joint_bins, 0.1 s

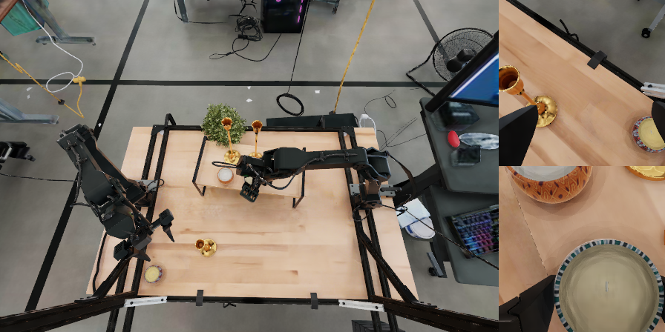R joints 0 114 103 -57 10 26, 38 3 175, 19 35 -92, 88 -48 0, 63. L joints -48 51 46 -41 0 1, -207 285 211, -53 -45 -72, -65 76 0, 79. Camera -252 7 928, 42 1 -91, 2 -100 0

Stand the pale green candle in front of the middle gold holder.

128 128 126 130 128 128 69 128 128 128 128 128 128 255
